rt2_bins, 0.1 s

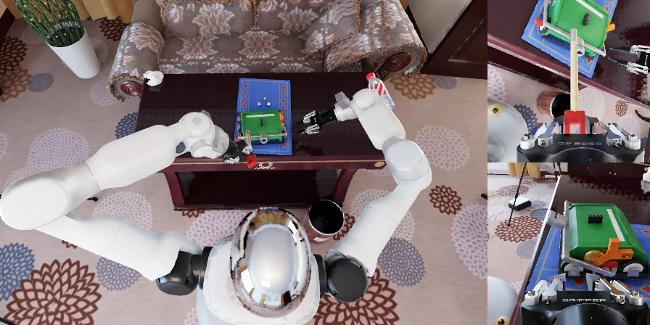R 591 -135 61, -11 81 -57, 99 14 0, 31. L 367 42 219, 25 -48 -84, 34 -77 55, 30. Camera -84 43 1054, 46 2 -89, 6 -100 1

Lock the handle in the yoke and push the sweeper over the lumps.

0 128 128 128 128 128 128 181 126 122 126 140 131 123 255
